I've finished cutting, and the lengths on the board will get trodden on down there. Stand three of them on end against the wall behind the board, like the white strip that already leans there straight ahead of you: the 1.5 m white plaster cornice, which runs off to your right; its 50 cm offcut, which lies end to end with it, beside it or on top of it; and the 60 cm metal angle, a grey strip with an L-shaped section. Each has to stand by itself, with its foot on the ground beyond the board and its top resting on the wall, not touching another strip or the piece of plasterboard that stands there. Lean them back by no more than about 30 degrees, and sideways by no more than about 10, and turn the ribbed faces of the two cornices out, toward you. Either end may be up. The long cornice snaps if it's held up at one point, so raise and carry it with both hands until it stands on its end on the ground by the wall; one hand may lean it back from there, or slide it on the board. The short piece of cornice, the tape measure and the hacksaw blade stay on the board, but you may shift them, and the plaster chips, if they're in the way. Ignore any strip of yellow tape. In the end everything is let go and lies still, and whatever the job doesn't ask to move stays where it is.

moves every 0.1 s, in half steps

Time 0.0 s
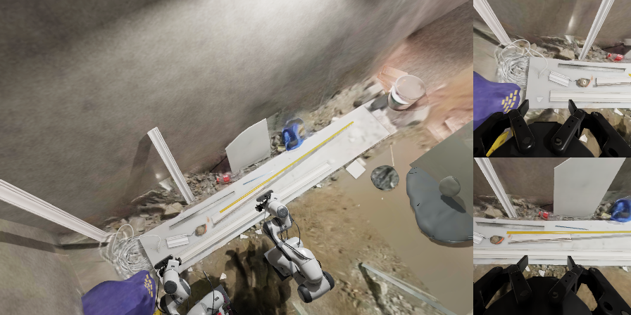C568 R531996367472588539584502554088e601952234 L379999267474588540583500555088e476951151

R487524508492514501500 L508514523494510501460
R474550516483528503500 L517526549489518502460
R461570524478538504500 L525538572483526503460
R451582532473544503500 L528544588480532503460
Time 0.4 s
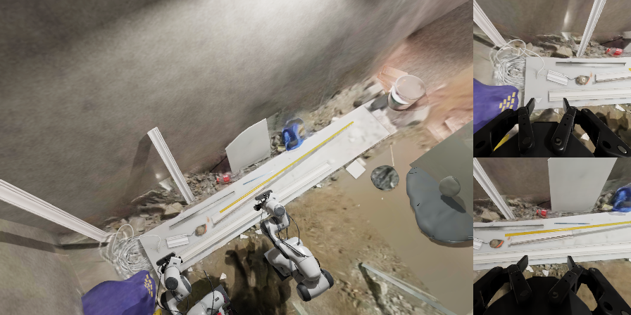C568 R529999367474590537588506546088e600949236 L381999270475589539586502550067e474949152

R449586538472548502500 L527546594479534505469
R452588540471550504500 L524542595479534505478
R453584543471552504500 L521536595479532505488
R452578544472552505500 L520534597478532504500
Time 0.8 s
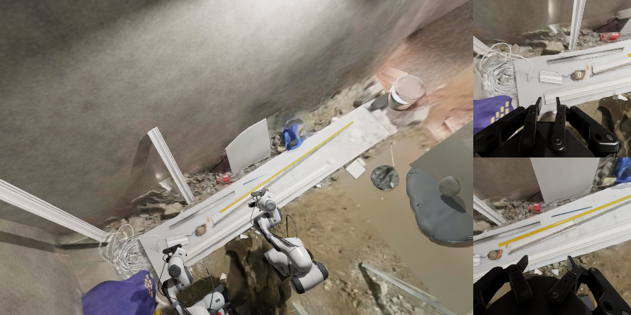C568 R522999371481594528597513521088e589937247 L387999283480592533594509533036e464938160

R451576546472550505500 L520534597478534504500
R448576546472550505500 L519534599478534507500
R448576546471550504500 L519536599478534507500
R446578545471552504500 L519538599478534507500
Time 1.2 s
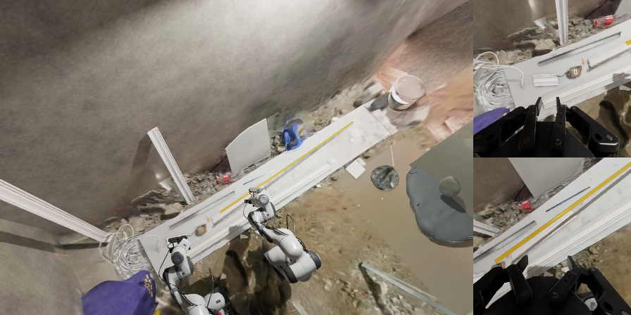C568 R516999374485597519599516495088e579928261 L391999295482595527598513517036e455930172

R445578547471552504500 L520538600479534505500
R443580546471550507500 L520538600479534505500
R442582547471550507500 L520538600479534505500
R442582547471550507500 L522538601479534505500
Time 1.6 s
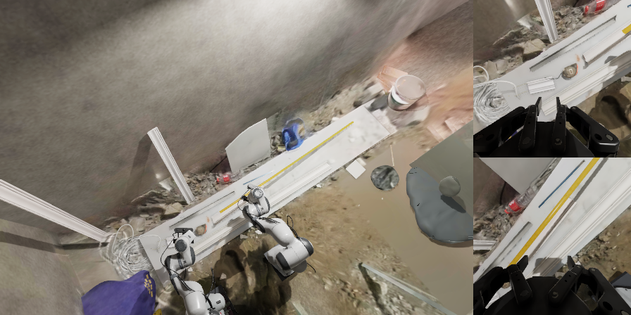C568 R510999378486599510595516473088e571924275 L394999305484596521599516501036e448926184

R441582546471552507500 L521538603479534505500
R439582545471552507500 L521540603479534505500
R439582545471550507500 L522540601479534505500
R440582543471550507500 L521540598477534506500
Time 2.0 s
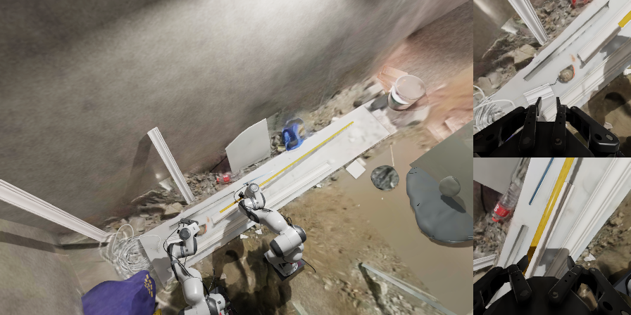C568 R503999382485599499585512449088e562924292 L398999318485598515597518484036e442924200

R439582545471550507500 L523540597477532506500
R439584545471552507500 L524540595475532504500
R440586541474548506500 L524538595475532504500
R441586539474546506500 L524538595475534504500
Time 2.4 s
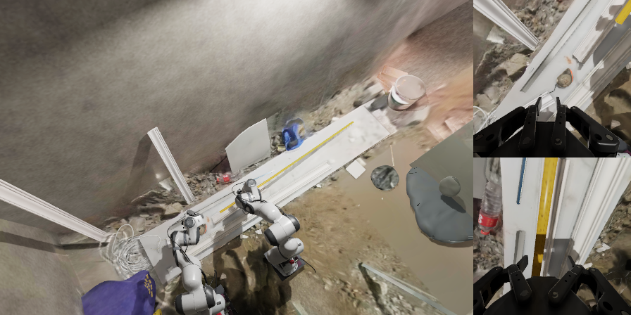C568 R496999386482598489569504428088e555929310 L403999331484598508592518465036e436926217

R446590528481536506500 L522538594475534504500
R449592520487526505500 L522540594475534504500
R454592509492518504500 L522540594475532504500
R458590500495512504500 L523540597477532506500
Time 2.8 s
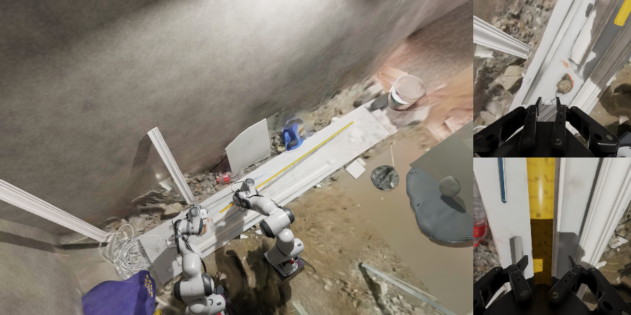C568 R491999388480597484561500421088e549935322 L407999343483599501584515449036e432931232

R461580497498508503500 L523538597475532507500
R463570496498506503500 L523538597475532507500
R470544501498506503500 L524538598477534506500
R475522507499504504500 L524538598477534506500
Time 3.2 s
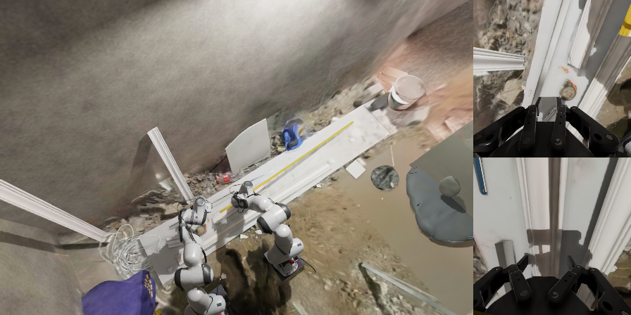C568 R489999386480597483560499420088e545939328 L410999353480598495576512436036e430938245

R480506511499504504500 L523540597477532506500
R483496510 L521540598477532506500
R484494508 L521542598477532506500
R487496505 L520544597477532506500
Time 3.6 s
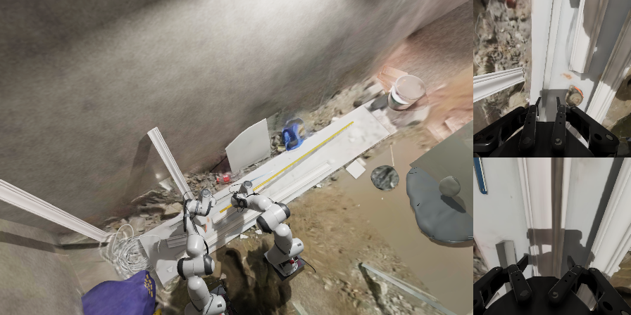C568 R487999387479596484559499419088e545940329 L415999367476596488562506422036e430951260

R488498504 L513530572482522505500
R493500503 L505538559485518504500
L497540547488514504500
L492540539489514505500
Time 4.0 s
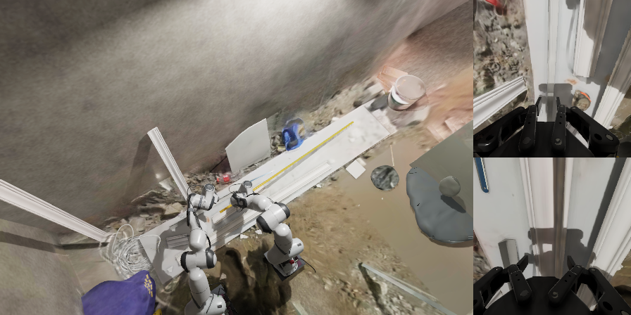C568 R486999387478596484558500419088e545940329 L417999374474595485555502416036e431963269

L492526529492510504500
L492522519493506503500
L490516510495504504500
L489512505495504504500
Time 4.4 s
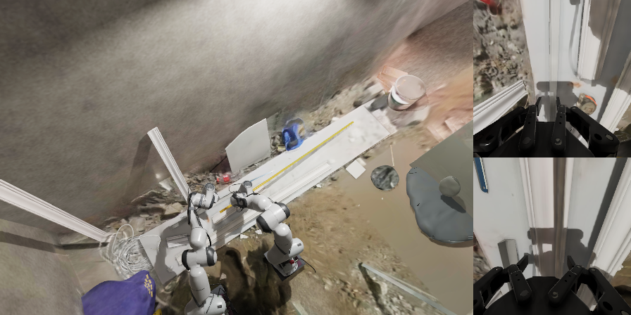C568 R486999387478596484558500419088e545940329 L416999376474595484553500415036e431968272

L488510504495504504500
L488510504495502504500
L487510505
L487512505
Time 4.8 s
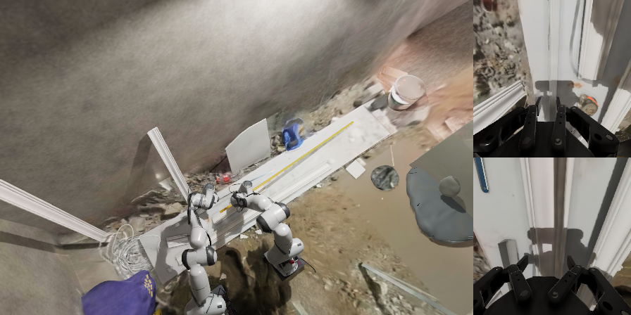C568 R486999387478596484558500419088e545940330 L415999376473595483553499415036e431970273

L488512504
L489506505
L491500509
L493496510
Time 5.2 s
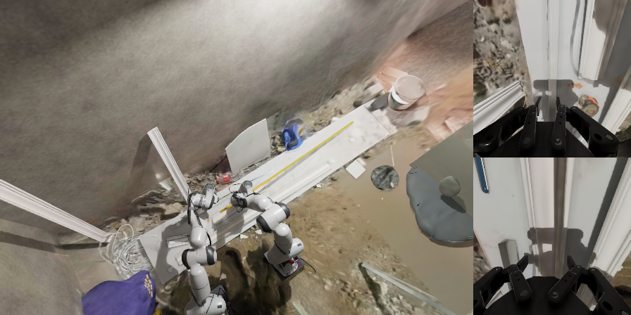C568 R486999387478596484558500419088e545940330 L415999375473595482553499415036e431971273

L493494510
L493494510
L493494510
L494494508
L497496505
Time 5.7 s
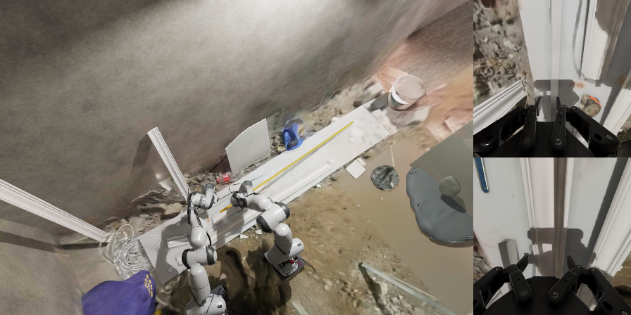C568 R486999387478596484558500419088e545940330 L414999376473595483552500415036e431971273

hold
hold
hold
hold
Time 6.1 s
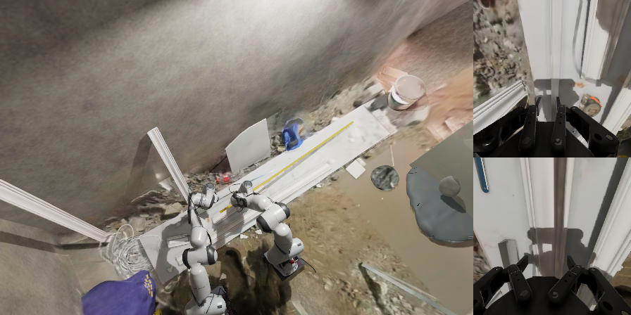C568 R486999387478596484558500419088e545940330 L414999377472594482552499414036e431972274

hold
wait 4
L497512493
L495526489
R500504497 L492538487
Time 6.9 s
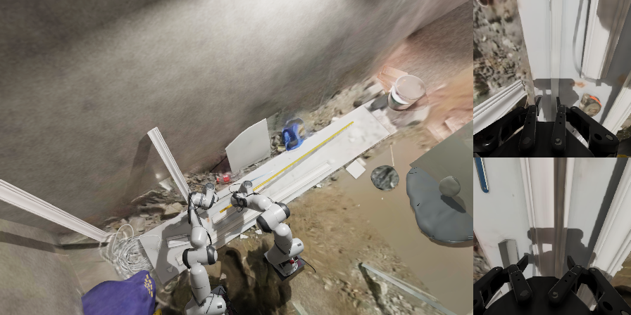C568 R486999387478596484558500419088e545940330 L414999376472594482552499415036e431972274

R498508496 L489546488
R496516495 L488548489
R496522495 L489546492
R496530495 L490542493506502499500
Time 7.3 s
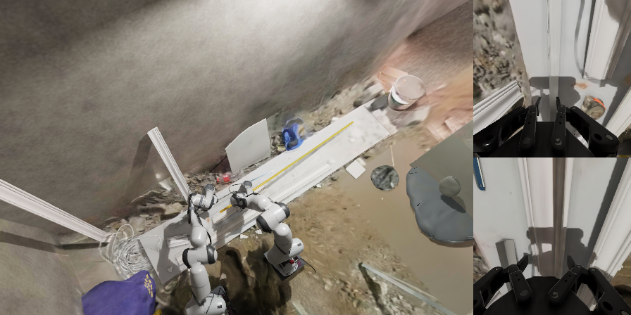C568 R486999386477596483558499419088e544941330 L412999374471594480552498414036e431974275

R495532497 L492536494507502497500
R496530499 L495528497507500497500
R494526501 L496524495507500497500
R493524503 L496524495
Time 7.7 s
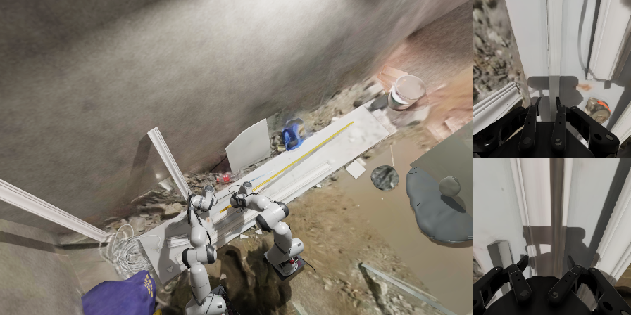C568 R486999385478596482558499419088e544942332 L411999374471594481551498414036e430975275

R493522503 L496524495
R492522504 L497526493
R494518505 L498522496
R494514505 L500516497
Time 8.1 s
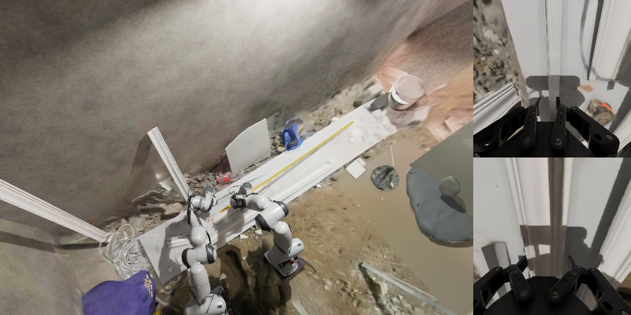C568 R485999385478596482558499419088e543943333 L410999373471594481551498414036e430975275

R494510508 L501510498
R494508508 L501508498
R494508508 L501508498
R494508508 L501508498
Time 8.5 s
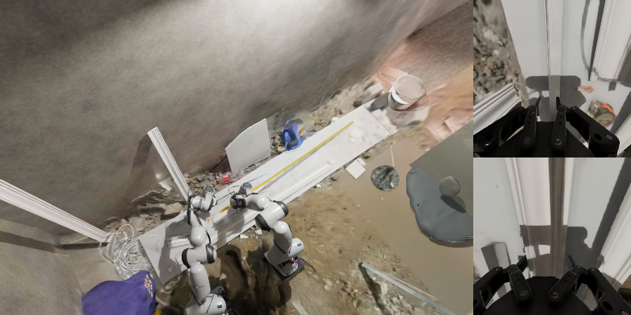C568 R485999385478596483558499419088e543944333 L410999374471594482550499414036e430975275

R495508507 L501506496
R495506504 L502500494
R496504502 L502494494
L503490495
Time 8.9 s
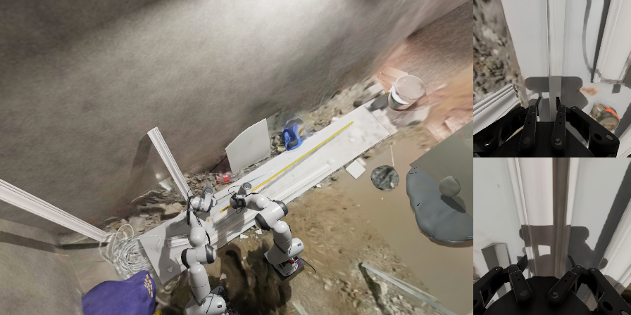C568 R485999386477596483558500419088e542944334 L410999373472594483551500414036e429975275

L505488496
L504492498
L504496498
R504498501
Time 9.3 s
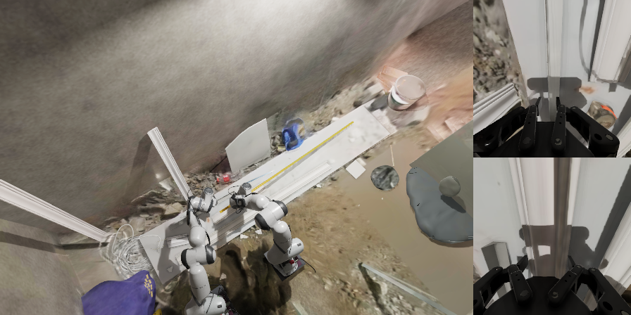C568 R484999386477596483558500419088e542945334 L410999373472594483551500414036e429973274

R504498501 L498504499
R504498501 L498504499
R504498501
R503498500
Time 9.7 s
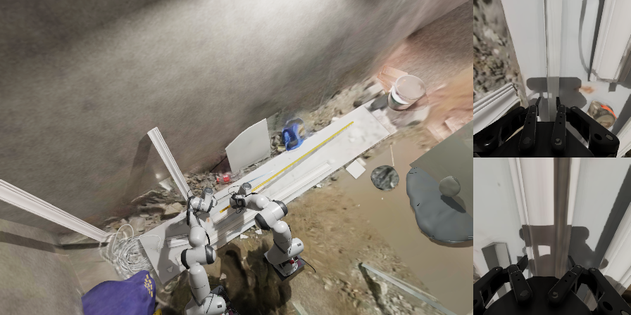C568 R484999386477596484558500419088e542945334 L410999373472594483551500414036e429973274

hold
hold
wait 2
R501498498501500498460 L500502503500500500464
R501498498500500500460 L500502503500500500464
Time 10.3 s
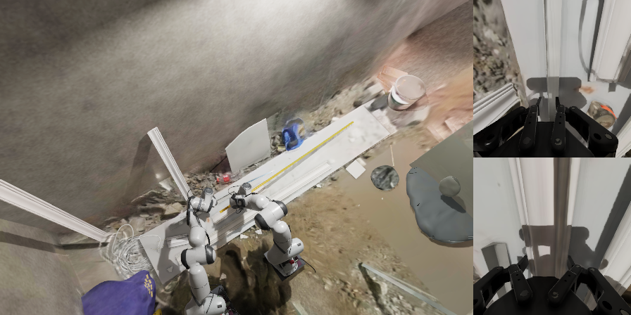C568 R485999386478596484558500419082e542945334 L410999373472594483551500414029e429973274

R501498498500500500460 L500502503500500500467
R500498500500500500460 L500502503500500500476
R500498500500500500460 L500502503500500500485
R500498500500500500460 L500502503500500500494
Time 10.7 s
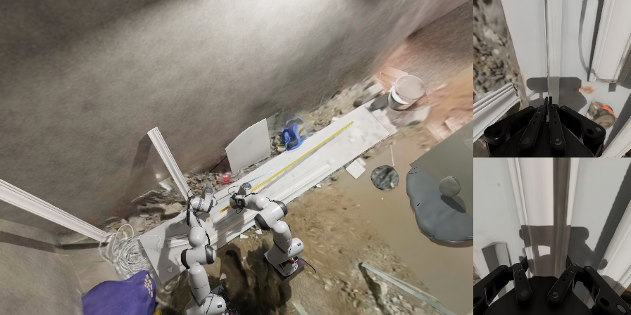C568 R485999386478596484559500419078e542944333 L410999373472594483551500414004e429973274

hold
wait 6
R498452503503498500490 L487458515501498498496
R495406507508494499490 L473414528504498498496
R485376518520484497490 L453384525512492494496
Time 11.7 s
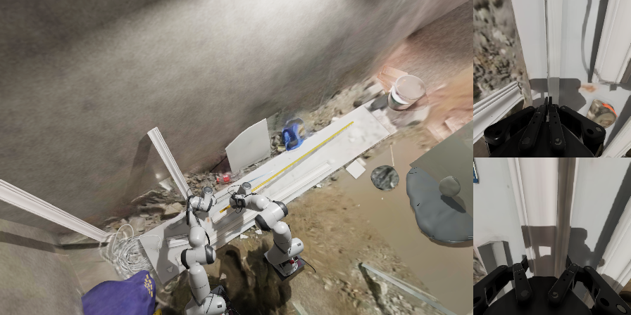C568 R483999388477596486560502420078e543942331 L408999376472595485552502415004e428972273

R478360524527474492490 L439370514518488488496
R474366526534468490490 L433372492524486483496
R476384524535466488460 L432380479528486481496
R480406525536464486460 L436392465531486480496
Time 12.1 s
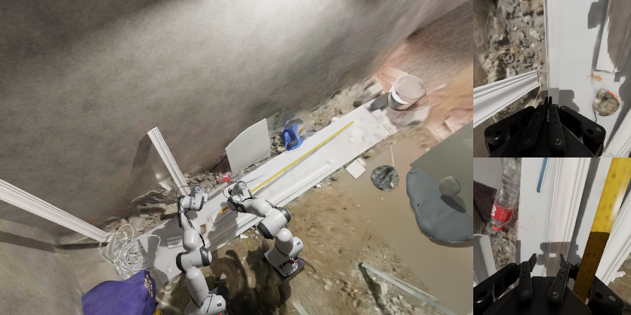C568 R477999394480598500572515433052e545935320 L397999381478597496560511420004e423965268

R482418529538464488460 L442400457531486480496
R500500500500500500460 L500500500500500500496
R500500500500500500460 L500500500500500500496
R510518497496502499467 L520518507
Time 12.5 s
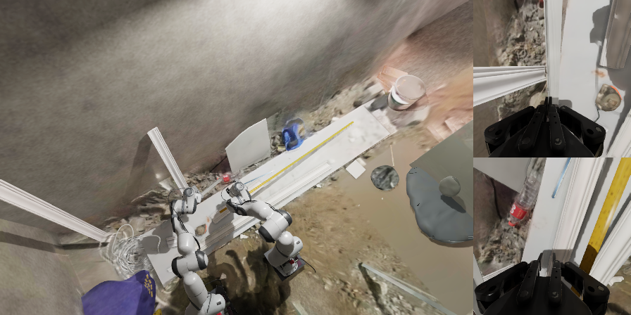C568 R474999395481598507577519439024e546932315 L390999380482598503563514424004e419958263

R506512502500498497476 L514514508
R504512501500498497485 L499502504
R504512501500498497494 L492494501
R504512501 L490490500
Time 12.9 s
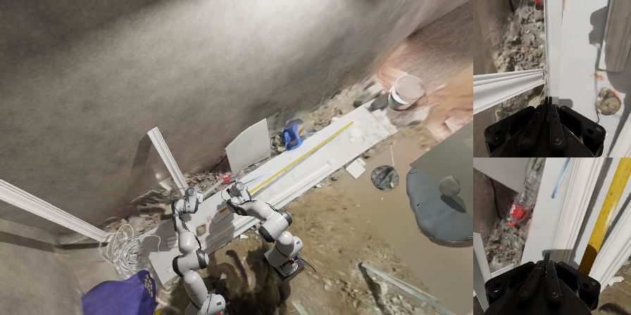C568 R474999395481598507577519439000e546932315 L394999381482598503562513423004e420960265

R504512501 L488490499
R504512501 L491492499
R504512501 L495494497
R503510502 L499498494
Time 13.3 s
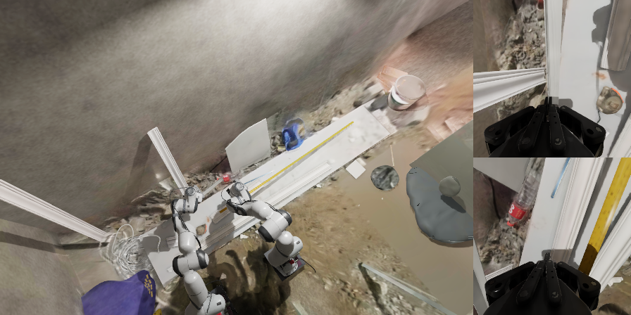C568 R475999395482598506577518439000e546933316 L392999381481598503563514423004e420960265

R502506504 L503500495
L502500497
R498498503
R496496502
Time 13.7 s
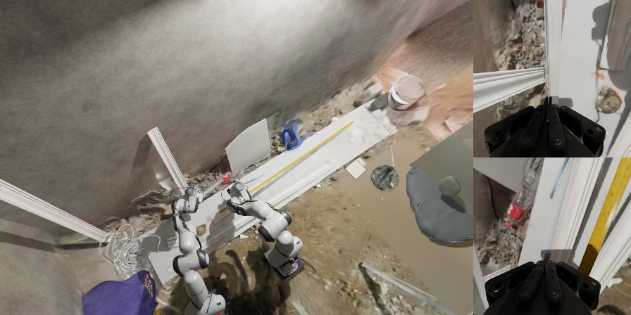C568 R475999395482598506577518439000e546933316 L392999381481598502562514423004e421960265

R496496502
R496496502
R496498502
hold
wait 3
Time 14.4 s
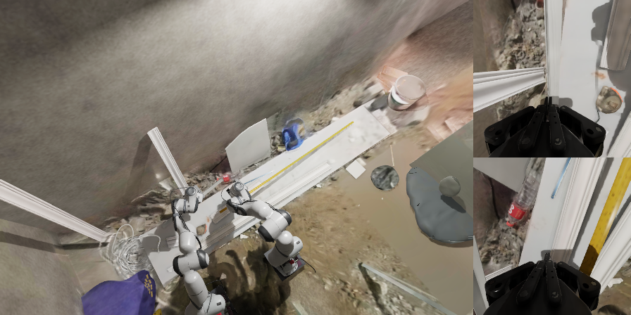C568 R475999396482598506578518440000e546933316 L392999381481598502563514423004e420960265

R504504501497502500540 L490478490506496495496
R510508500493504500540 L479458481513494492496
R517516500487508501540 L470438474519490487496
R522522496482512502540 L469428464523490484496
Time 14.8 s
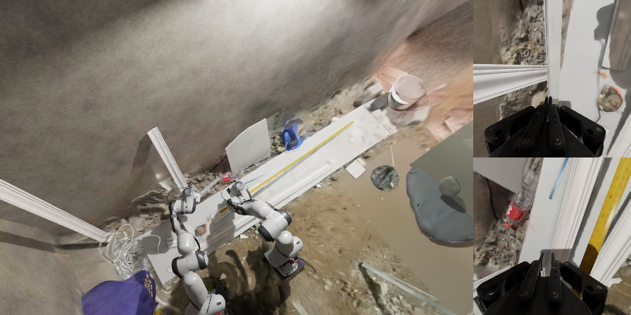C568 R476999396483598505577516438023e546933317 L388999381482598506566516427004e419957262

R524526497478516504540 L472426456526490484496
R524526497477518506540 L478428451527494482496
R524526497477516506540 L478428455527494482496
R522524496477516506540 L472428460530492482496
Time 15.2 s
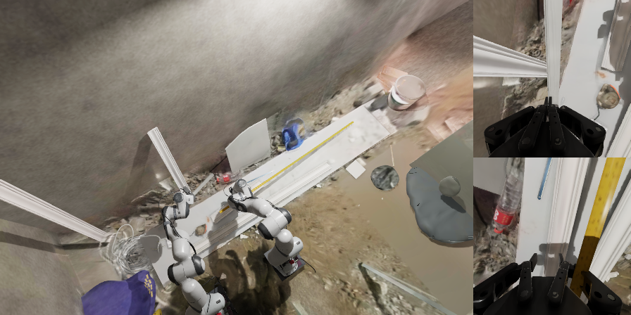C568 R481999395483598497571511430057e546934320 L381999377488598517572520434004e416948253

R521524495477516506535 L464426468531490483496
R521524495477516506527 L461426472533490484496
R517532493477514506519 L457428475532488486496
R513542492477514506510 L456428476534486487496
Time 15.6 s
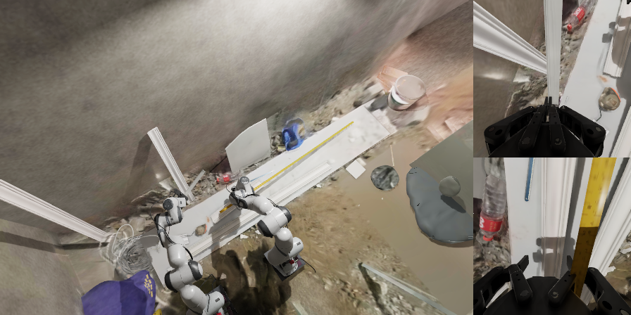C568 R485999395482598489566504425087e546936323 L373999375494595530579523443004e415942245

R502550490481510506500 L452430478534486487496
R495556489485508507500 L451430480534484487496
R486558488488506506500 L445432481532482489496
R481558489494504505500 L441434483532480489496
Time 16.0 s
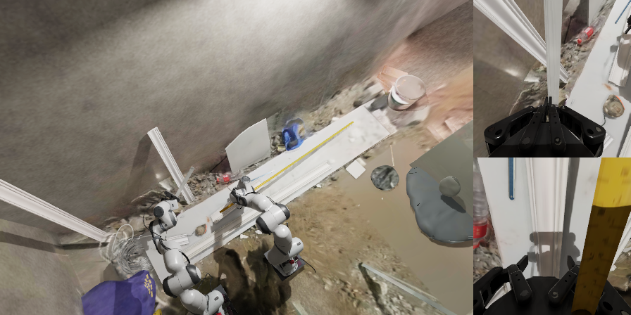C568 R486999393481597484563499422088e544940328 L364999375497590544585525454004e413939239

R480540493497502505500 L437438485534478490496
R481522496498502506500 L434440486534476490496
R481508499500502507500 L430444485533474491496
R483498500500502507500 L426448487531472490496
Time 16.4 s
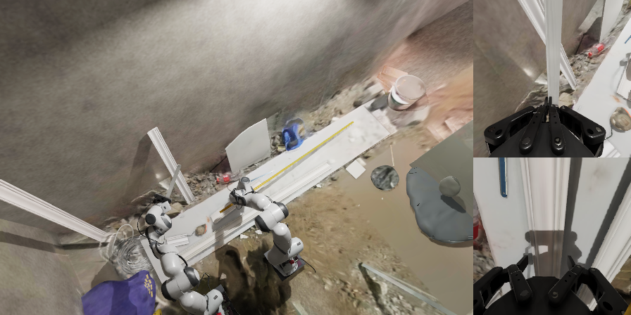C568 R486999393482597483563498422088e542942330 L353999374496582556592526469004e412937235

R484496499500502507500 L423450488530470492496
R485498497500502507500 L419454490530468492496
R490498498498502506500 L415458492530466492496
R494500498 L410462496530464492496
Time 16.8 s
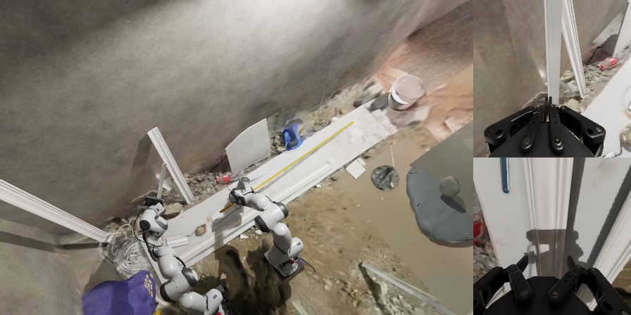C568 R484999393479596483563499422088e542942330 L341999374490575566596524487004e410937234

L405468499529462491496
L402474504529458491496
L397480511530456489496
L392482515530456489496
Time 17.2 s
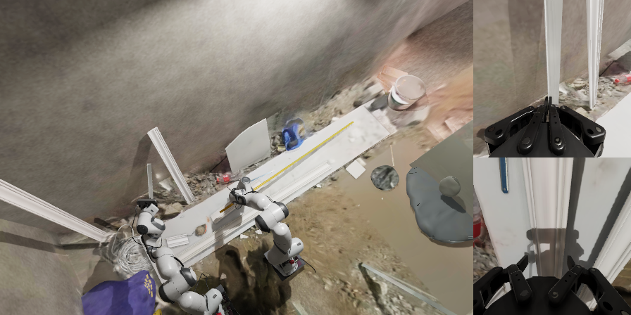C568 R484999393478596482562500422088e543942331 L329999373481567572598520507004e408938234

L386484516528456488496
L382484515528454488496
L381482517529454491496
L384480519529454491496
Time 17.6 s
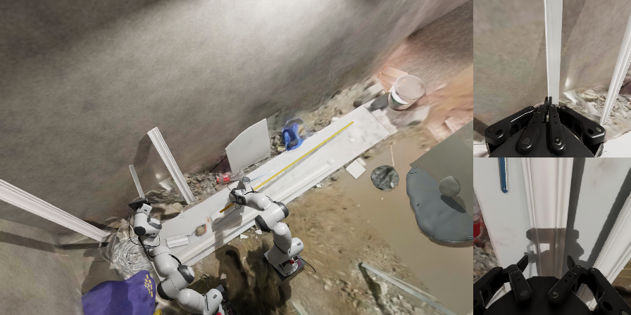C568 R484999393478596482562500422088e543942331 L316999374471561573596514526004e405942237

L385486522529456491496
L385494522529456491496
L395520521526460494496
L405546521522464496496
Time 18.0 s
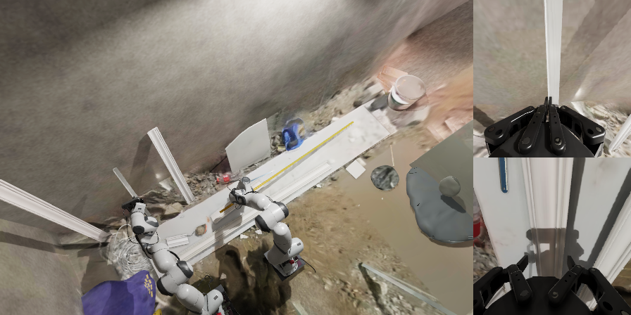C568 R484999393478596482562500422088e543942331 L301999376459555573588504547004e401948244

L427566520518474498496
L446568518514482500497
L458560512512486501496
L467534509510490502496
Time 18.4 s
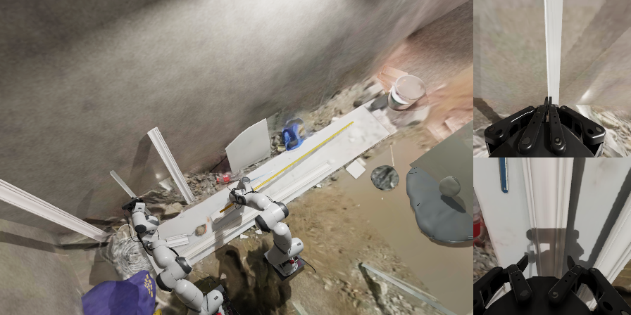C568 R484999393478596482562500422088e543942331 L296999378455554571585501553004e398955249

L472522505510492502497
L476516503510492502496
L477516501509494501496
L477518498509494501496
